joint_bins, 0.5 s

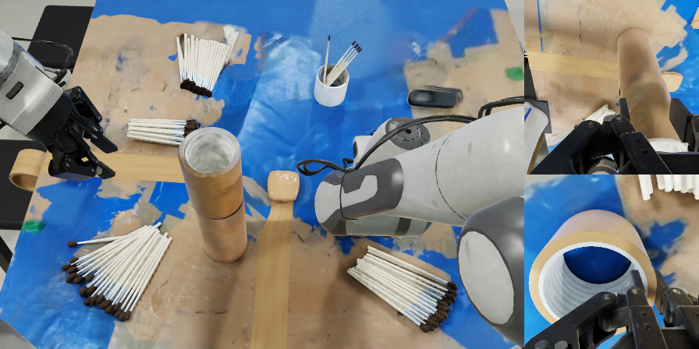R joints 16 2 -1 -158 13 165 -47, 396 -188 64, 6 9 -99, -76 65 1, 14. L joints -33 -56 24 -147 0 102 65, 305 223 402, 4 -37 -93, 99 12 0, 41. Camera -60 -23 993, 51 3 -86, 5 -100 0

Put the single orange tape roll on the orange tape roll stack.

131 128 126 128 129 128 126 0 128 128 128 128 128 128 128 117
